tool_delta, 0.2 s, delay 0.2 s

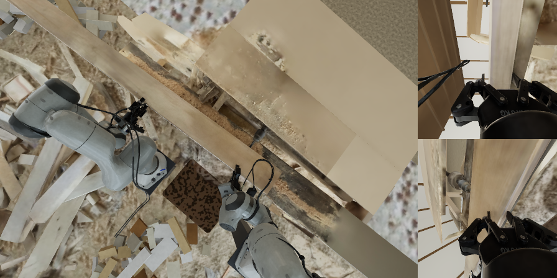R 150 1044 -27, 23 70 67, -22 71 -67, 50. L -384 1065 384, 63 0 78, 1 100 0, 75. Camera 1094, 0 99 14, 100 0 0

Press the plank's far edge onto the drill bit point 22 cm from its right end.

R505497508499501502499 L500500500500500500499
